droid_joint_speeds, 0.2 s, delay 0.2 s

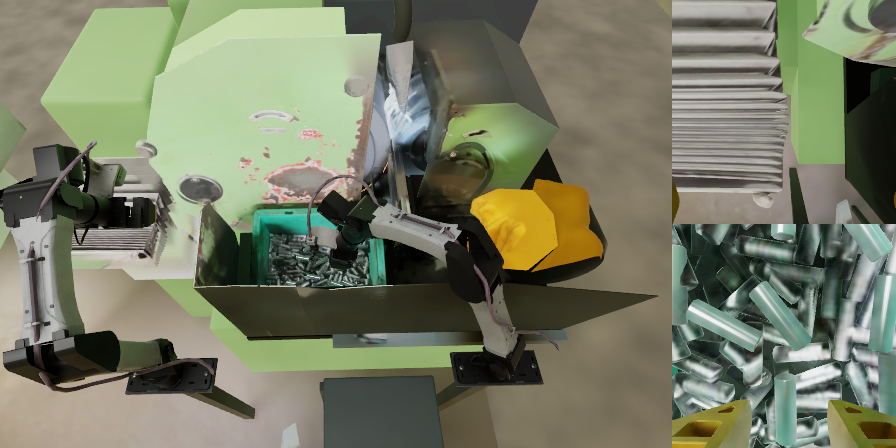R joints 51 123 102 -54 -7 -30, 280 -15 74, 6 28 -96, 99 -13 2, 32. L joints 13 77 98 -84 6 11, 274 444 304, 48 0 -88, 1 -100 1, 94. Camera -186 -12 973, 54 0 -84, -2 -100 -1

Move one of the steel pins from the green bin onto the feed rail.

[0.01, 0.01, 0.00, 0.00, 0.01, 0.01, 0.66, 0.00, 0.00, 0.00, 0.00, 0.00, 0.00, 0.00]
